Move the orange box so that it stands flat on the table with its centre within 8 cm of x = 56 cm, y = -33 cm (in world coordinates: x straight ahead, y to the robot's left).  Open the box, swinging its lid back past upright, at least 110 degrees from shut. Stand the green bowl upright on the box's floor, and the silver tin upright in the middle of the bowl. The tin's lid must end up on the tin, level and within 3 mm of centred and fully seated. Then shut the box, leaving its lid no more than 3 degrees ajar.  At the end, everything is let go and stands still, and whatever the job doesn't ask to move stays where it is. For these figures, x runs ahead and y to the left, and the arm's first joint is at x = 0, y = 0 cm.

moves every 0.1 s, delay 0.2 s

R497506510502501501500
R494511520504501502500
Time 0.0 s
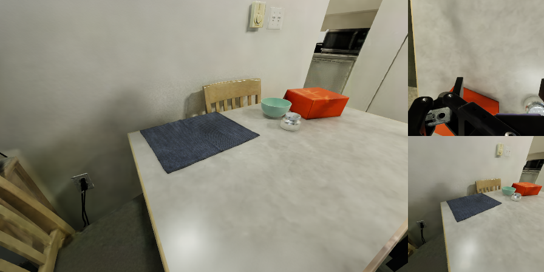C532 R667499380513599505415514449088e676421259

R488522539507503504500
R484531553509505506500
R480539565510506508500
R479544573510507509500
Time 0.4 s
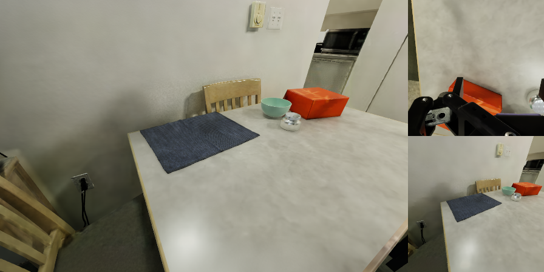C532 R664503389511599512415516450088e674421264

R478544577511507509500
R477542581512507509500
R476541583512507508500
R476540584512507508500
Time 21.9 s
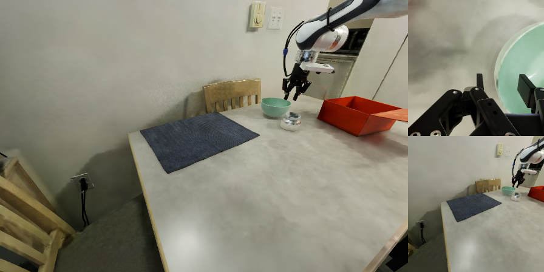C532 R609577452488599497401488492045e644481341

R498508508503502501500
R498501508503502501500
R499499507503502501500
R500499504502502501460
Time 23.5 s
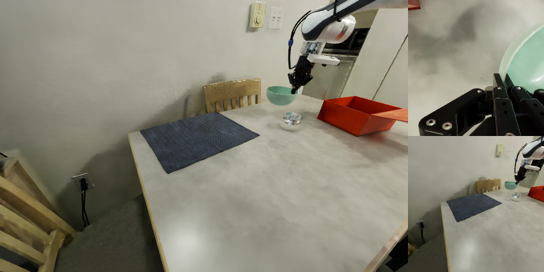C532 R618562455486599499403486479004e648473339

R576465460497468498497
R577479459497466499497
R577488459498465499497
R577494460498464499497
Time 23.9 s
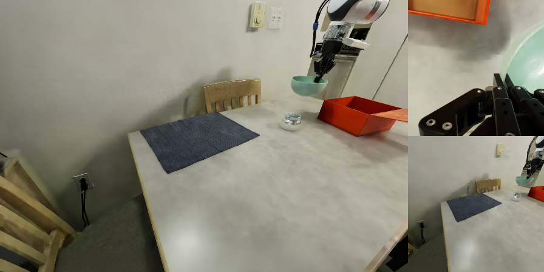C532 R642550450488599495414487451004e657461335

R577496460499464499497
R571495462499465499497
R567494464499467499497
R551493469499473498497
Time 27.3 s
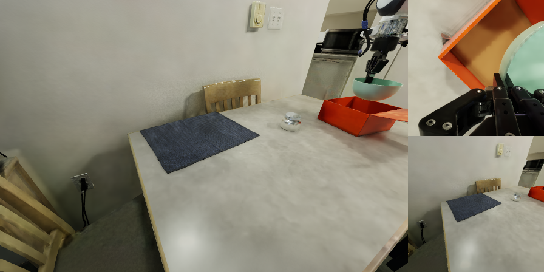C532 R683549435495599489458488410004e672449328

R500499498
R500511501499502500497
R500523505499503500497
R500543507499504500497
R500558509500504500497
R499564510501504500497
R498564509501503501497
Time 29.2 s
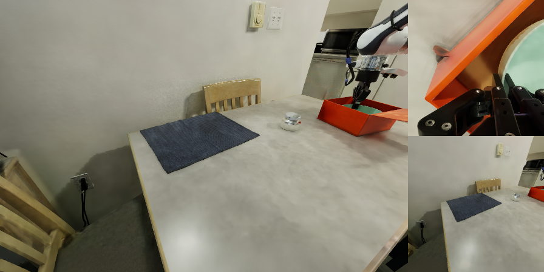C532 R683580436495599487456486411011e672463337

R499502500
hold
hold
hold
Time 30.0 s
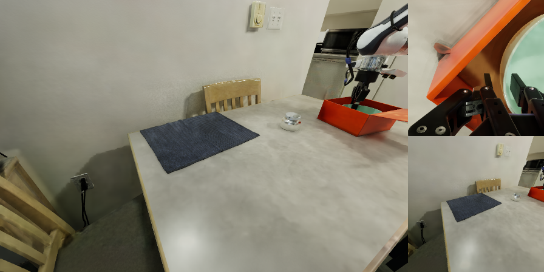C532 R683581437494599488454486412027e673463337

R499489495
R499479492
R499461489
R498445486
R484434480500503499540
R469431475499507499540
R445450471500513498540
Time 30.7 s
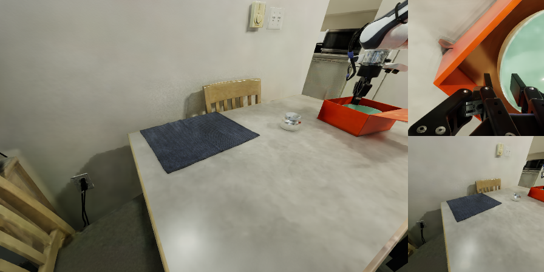C532 R682573438494599490454488412029e672459335

R427471468500517497540
R416490467500520496540
R414501469501521495530
R417505471502521495522
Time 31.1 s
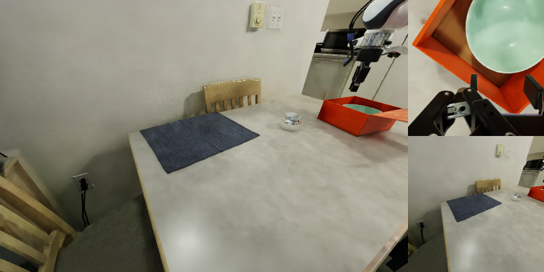C532 R663558433493599492440490421066e665449327

R422506473502521495512
R426508474502520495500
R429510475502519495500
R431514476503517495500
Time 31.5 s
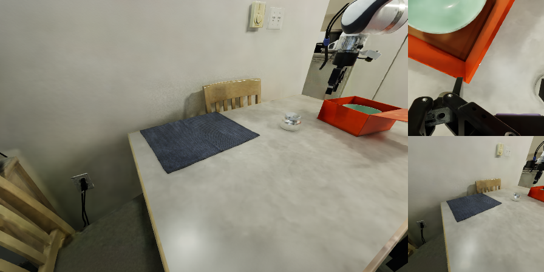C532 R638562428494600495426492433088e656446323

R432519478503515494500
R438521481503513494500
R445524484502512494500
R461521490502509494500
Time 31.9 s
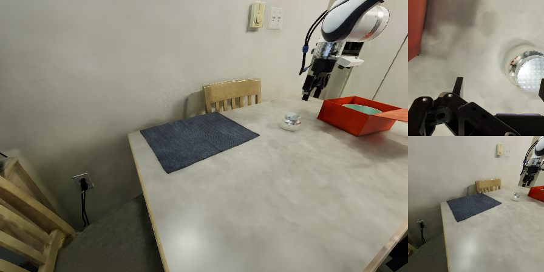C532 R609567419495600498414494450088e646446321

R474517496502506494500
R490509503502503495500
R500503507502501495500
R506499509502500495500
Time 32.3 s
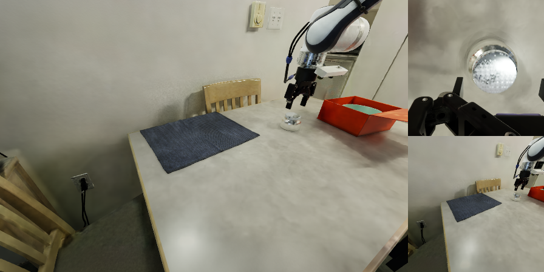C532 R597573414496600498410496457088e640449320

R507498508502499495500
R506498507501499496500
R504499506501499496500
R503499504501499496500
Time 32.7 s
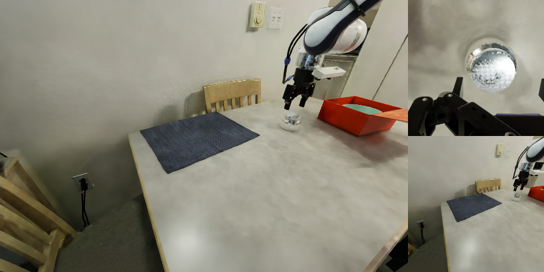C532 R597574415497600499409497458088e639449321

R502500502
hold
hold
hold
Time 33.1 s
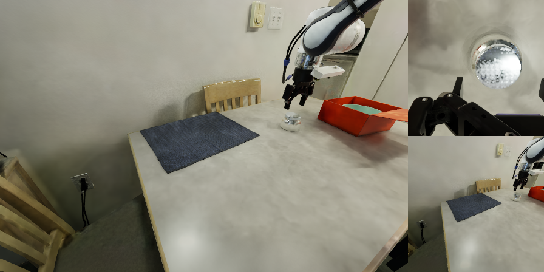C532 R597574417500600501410500457088e638450321

hold
hold
hold
hold
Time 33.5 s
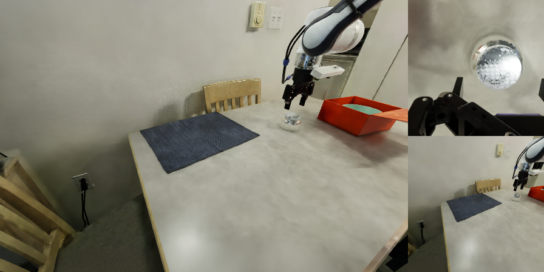C532 R598573417501600500410501457088e637450321

R500510497
R501520495
R501531495
R500538496
R498537498
R497532499
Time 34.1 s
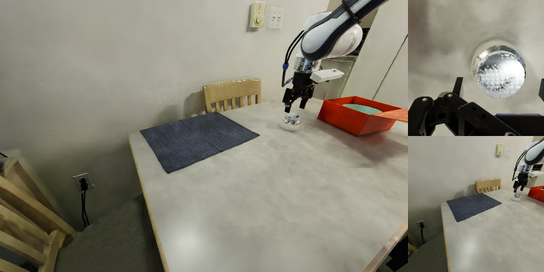C532 R598578416502600499410501457088e637452322

R496525500501500503500
R495520501502500503500
R495513502502500503500
R494507503501500503500
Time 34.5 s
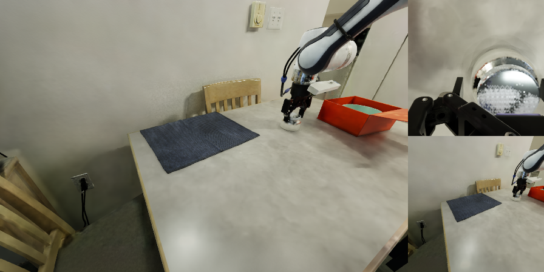C532 R599588415503600498410502457088e635456325

R495503502501500503500
R495501503501500503500
R495501502501500503500
R495501502501501503500
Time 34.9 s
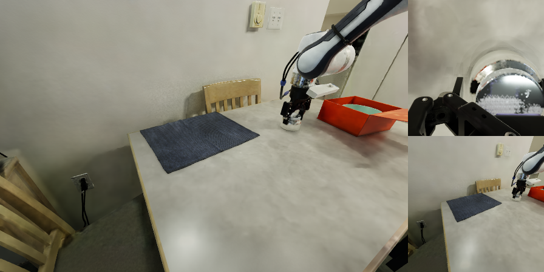C532 R599590415503600499410502457088e635458325

R496501502501501503500
R497501501
R499501499500501502460
R500501498500500502460
R500500498500500501460
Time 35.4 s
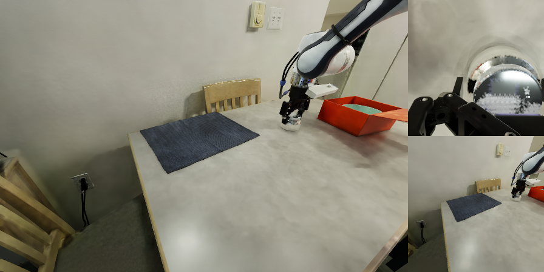C532 R598590416501600500410501457087e635458326

R500500497500499501460
R501489497500499500460
R501478497500499500460
R507465497
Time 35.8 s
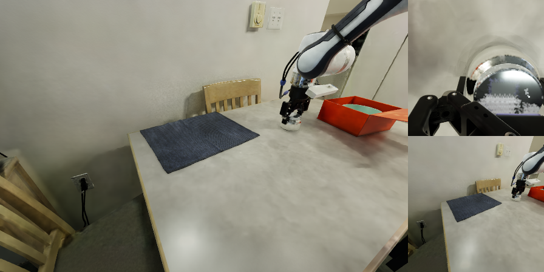C532 R598590416500600500409500458082e635458326

R513452497
R532441497499501500490
R550435495
R567436494498503499490
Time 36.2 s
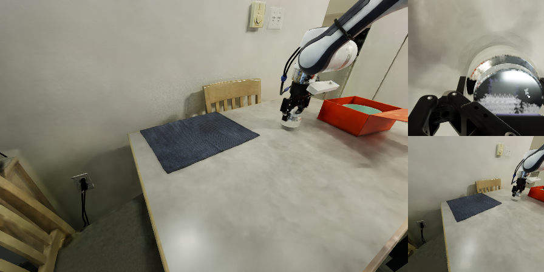C532 R598585417499600501409500458082e637455325

R577438493498503499490
R582446491498503499490
R583452490498503499490
R583462490498503499490
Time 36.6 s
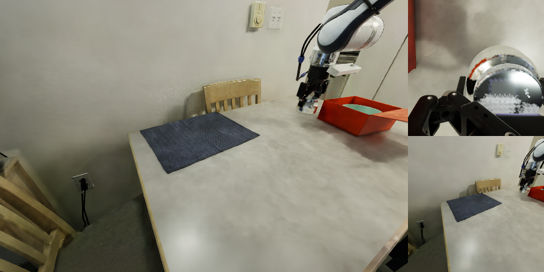C532 R616570420499600502408500461082e645446320

R583469491498503500490
R583478492498503500490
R583483493498504500490
R578487493498504500490
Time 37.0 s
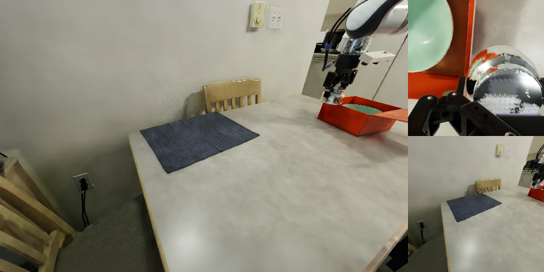C532 R642561421500600501407500464082e654440316

R572488494498503500490
R555488494
R540487495499501500490
R520488495
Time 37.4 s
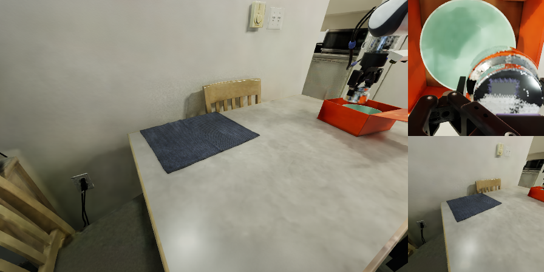C532 R667561422500600501405501468082e661438316

R507488495
R500488495
R499488495
R499488495
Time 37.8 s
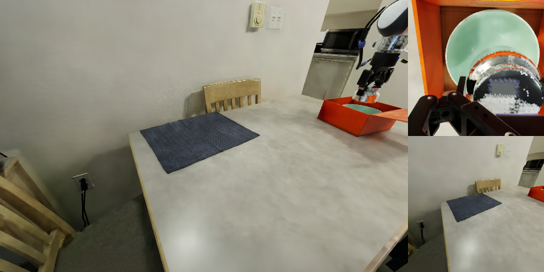C532 R675561421500600501405501469082e664438316

R499489496
R499491496
R500494497
R501498498
R501501499
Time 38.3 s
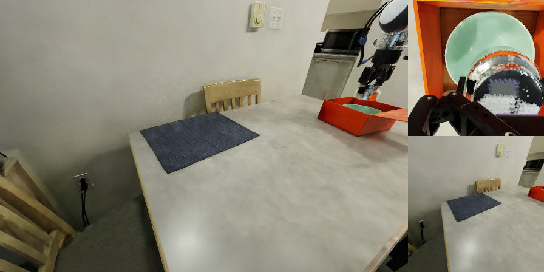C532 R674558421500600500405500469082e664437315

R501503499
R501503500
R500502501
R500501502
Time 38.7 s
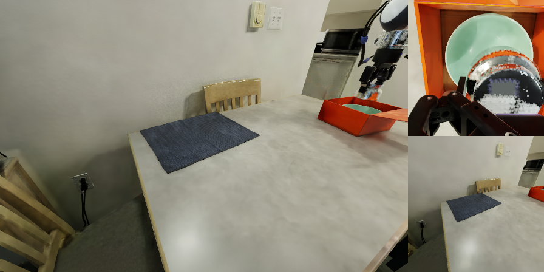C532 R675558420500600500405500469082e664437315

R500501502
R500501502
R501501502
R501501502
R501501502
R500501502
R500501502
R500501502
R500501502
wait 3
R504513500
R507526500
R508544499
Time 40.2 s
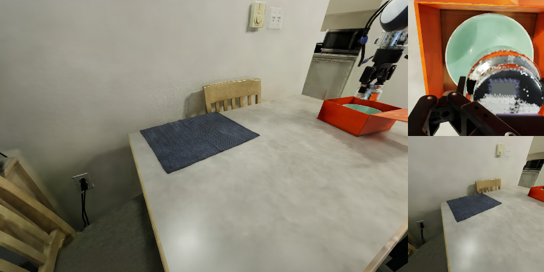C532 R675558420500600500405500469082e663437315

R507558499
R505561499
R503559500
R501545501
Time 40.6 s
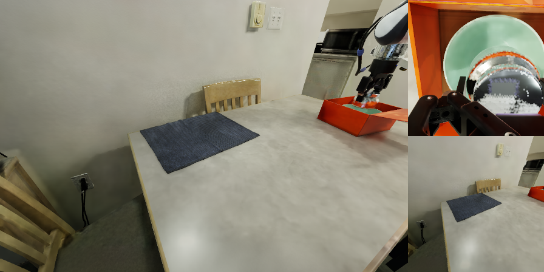C532 R676569420501600500405501469082e663441319

R499532502
R499521504
R499516505
R499509505
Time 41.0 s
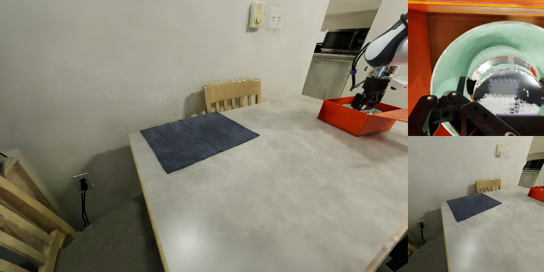C532 R677584419502600500405502469082e662447326

R499505505
R498502505
R498501505
R498501504
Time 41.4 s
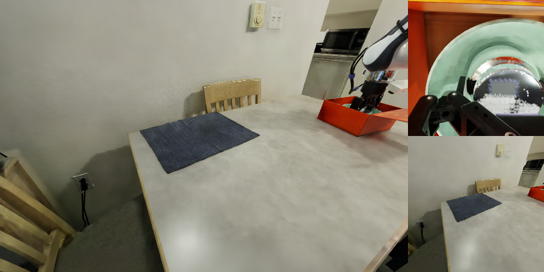C532 R677587419502600500405502469082e662449327

R499501503
R500501502
hold
R499500500499500501514
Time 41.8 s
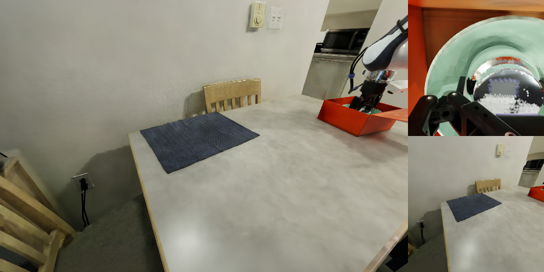C532 R677587420501600501405501469082e663449328

R499500499499500501507
R499499498499500500507
R500500497
R500501496
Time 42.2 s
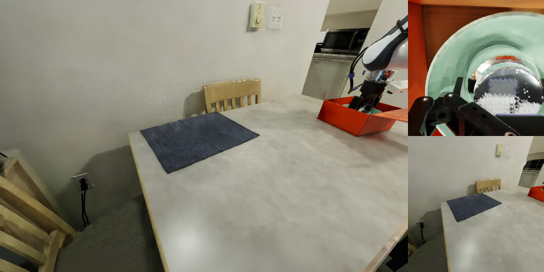C532 R677587421500600501405500469088e663450328

R500501496
R500501497
R500500498
hold
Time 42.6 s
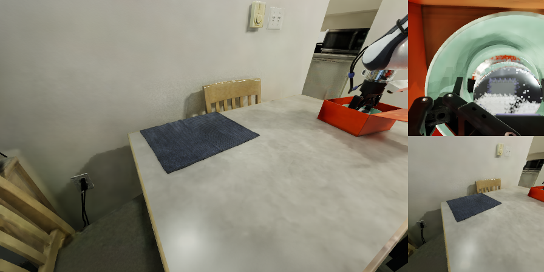C532 R677587420500600500405500469088e664450328

hold
R500489499
R500478499
R501461499
R501448499
R502435498
R502428496
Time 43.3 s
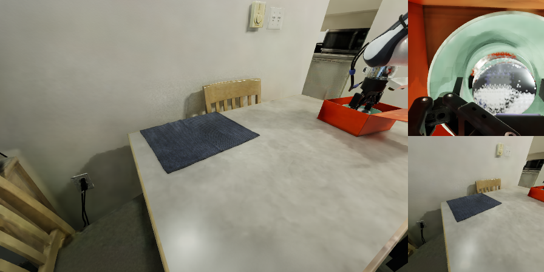C532 R676583421499600500405499469088e664448326

R502437495
R502449495
R503469495
R503486495499501497500
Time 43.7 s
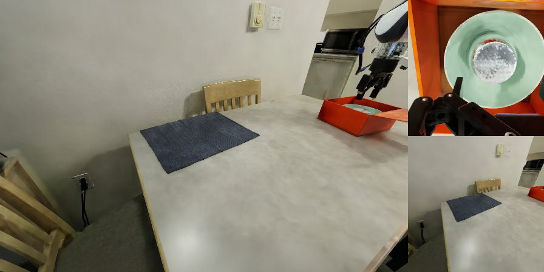C532 R676562421498600500405498468088e664440318

R503496496499501497500
R503500496499501497500
R504500497500501497500
R504500498500501497500
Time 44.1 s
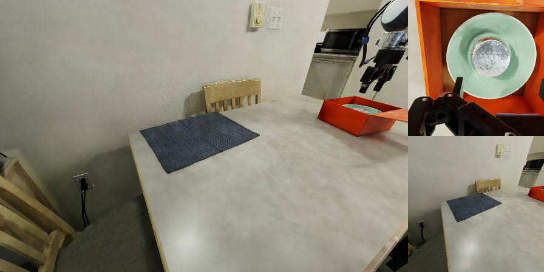C532 R676559421497600500405497468088e665438316

R503500498
R501500498
hold
hold
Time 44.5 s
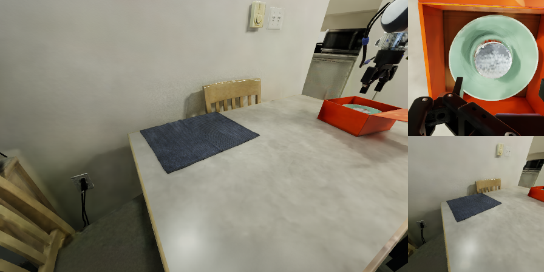C532 R677559420499600499405499469088e664438316

hold
hold
hold
hold
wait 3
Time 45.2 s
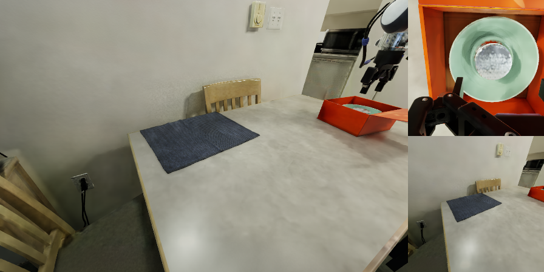C532 R677559420500600499405500469088e664437315

hold
hold
hold
R497499489500498494483
R493499478501496489483
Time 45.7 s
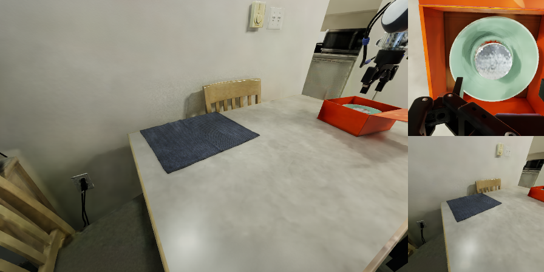C532 R677559420500600500405500469088e664437314

R486498455502493479486
R479496437502491472500
R474493421503489467500
R472491412504487464500
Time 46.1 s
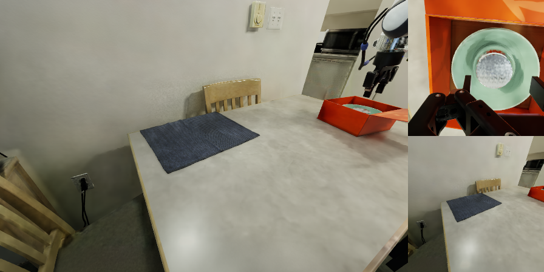C532 R676559414516599501408515464071e661434310

R473490409505487464500
R477489407504487462500
R481487410504488461500
R482485414505487460500
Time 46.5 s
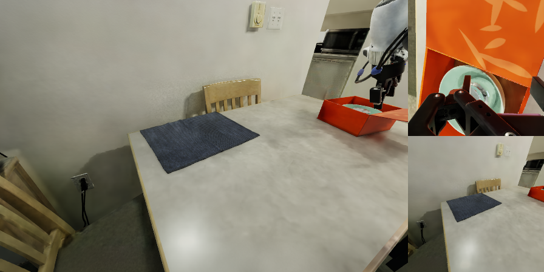C532 R666559389552585509428549452071e656427296

R491489427505488463500
R500493438505489465500
R520502466504493475500
R535512490502496484500
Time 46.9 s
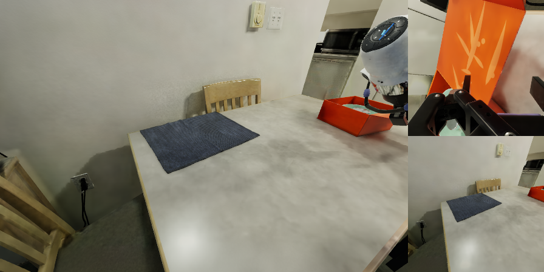C532 R660557359580555523464576446071e651425288

R546518509501500491500
R550520517500502495500
R543516519498501497500
R534510517495500498500
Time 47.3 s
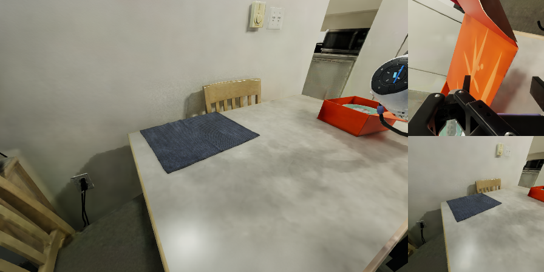C532 R668560356585543529477581446071e647427289

R518492517490497497500
R506476517484494497500
R495456526475490495482
R490438536469486494482
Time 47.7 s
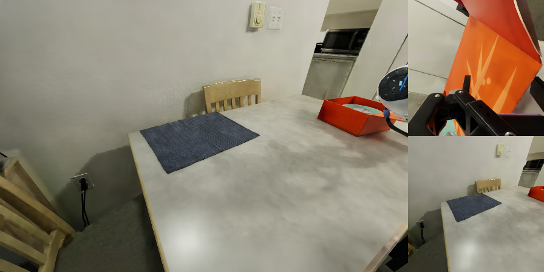C532 R678562359586542528481579441071e648428292

R487430548465485493485
R485429555462485492495
R482441563461485492500
R480453569461485491500
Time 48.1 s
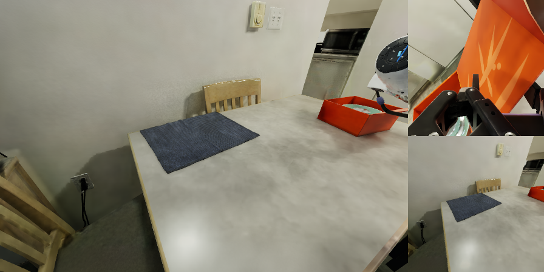C532 R673548370584544531498559419053e654424287

R478473575462485491500
R477488580462486490500
R475510583463485490500
R473528587463485491500
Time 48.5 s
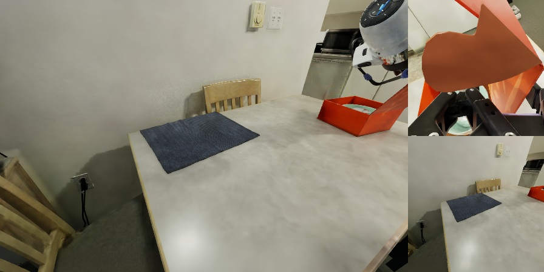C532 R666531391582549530522522405053e654425289

R474547584464484491500
R474559580464484491500
R477566568466485492500
R480569557469486494500
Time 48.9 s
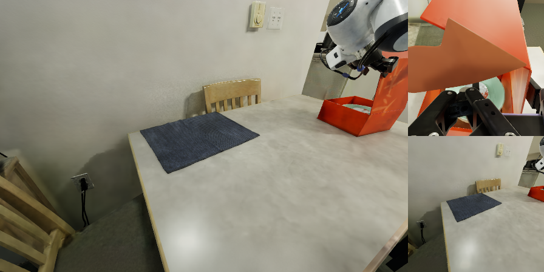C532 R659538412581551529541486410053e644434303

R484565544473488495500
R487560535476490497500
R486548524481493498500
R484539516486496500500
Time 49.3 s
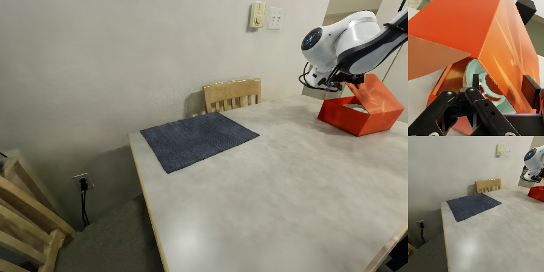C532 R654553424581551528551462423053e637446316

R480529509490499501500
R477523504493500502500
R472509499495502502500
R467497494496503501500
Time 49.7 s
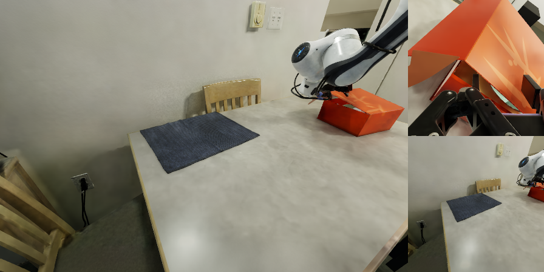C532 R650562427581552528555452431053e634453321

R462480491496503501535
R458468488496503500535
R464466488496503501532
R472469488496503501522
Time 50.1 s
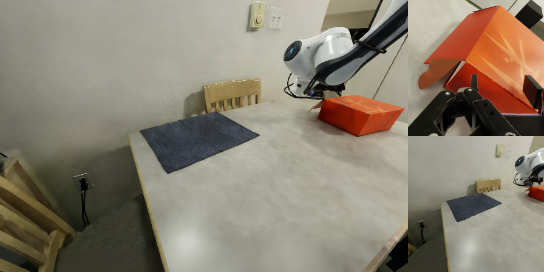C532 R641560426580553529556453432061e632454320

R485482491496503501514
R494494493495503501500
R499502495495504501500
R501505495495504501500
